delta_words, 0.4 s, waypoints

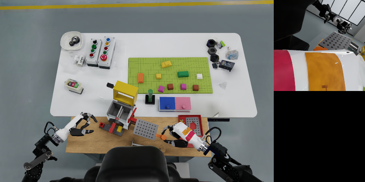R 107 1006 218, -96 16 -24, -29 -40 87, 23, tips -71 112 181, -80 165 200, -69 120 145, -87 120 134, -108 124 127. L -208 962 258, 95 -19 -23, 25 10 96, 39, tips -1 137 172, 4 199 183, 17 144 132, 32 153 122, 53 161 116. Camera 1207, -1 91 41, 100 2 0

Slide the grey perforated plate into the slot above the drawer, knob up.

R right 18 down 11 near 2 tipnear 5 cw 2 tipright 4 close 15 L right 2 down 1 near 1 tipaway 4 cw 1 tipleft 5 open 5t500501500i500499500r500500500
